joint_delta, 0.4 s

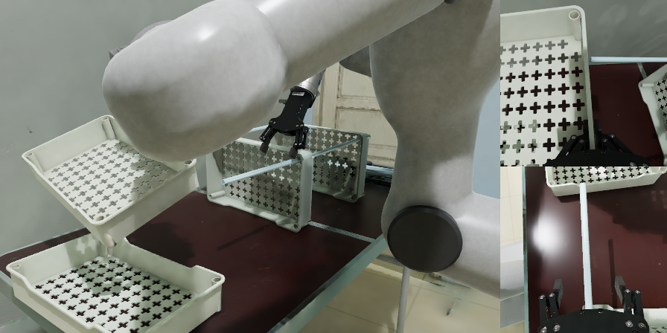R joints 9 52 -23 -129 8 56 60, 305 -96 219, 14 56 -81, 97 -25 0, 70. L joints -51 42 66 -102 -98 30 35, 524 61 231, 61 -44 -66, -35 -90 27, 6. Camera -20 687 411, 43 -86 -26, -89 -45 0

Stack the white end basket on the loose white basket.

R500500500500500500500501 L505542652434527405672494
